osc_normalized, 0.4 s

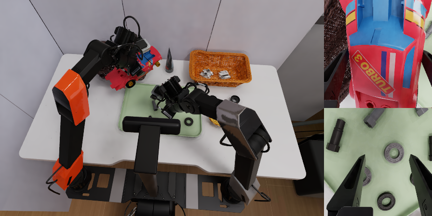R 302 -30 89, 42 32 -85, 84 -49 23, 54. L 436 110 191, 57 -23 -79, -70 -64 -32, 90. Camera -109 -34 799, 49 3 -87, 8 -100 1

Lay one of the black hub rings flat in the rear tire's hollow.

[-0.094, -0.274, -0.068, -0.312, 0.303, 0.064, -0.16, 0.000, 0.000, 0.000, 0.000, 0.000, 0.000, -0.07]
